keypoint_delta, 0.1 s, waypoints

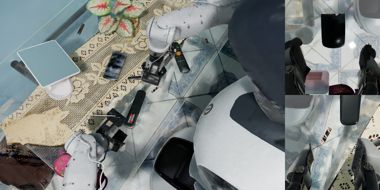R 40 833 420, -13 92 -37, -94 1 33, 60. L -120 869 166, 23 92 32, 81 0 -59, 80. Camera 947, 0 92 38, 100 0 0

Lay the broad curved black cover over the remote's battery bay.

R512500516502501499494500503 L500499501503501496496501501
